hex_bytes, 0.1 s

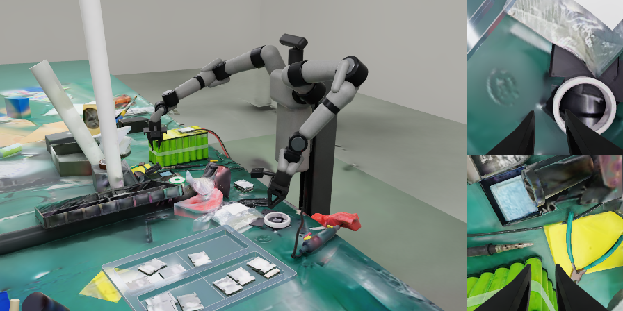R -352 698 2006, -3 100 1, -98 -3 -19, 22. L 133 727 1493, -33 94 6, 17 0 98, 27. Camera 828, 0 34 94, 100 0 0

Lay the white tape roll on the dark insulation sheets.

done
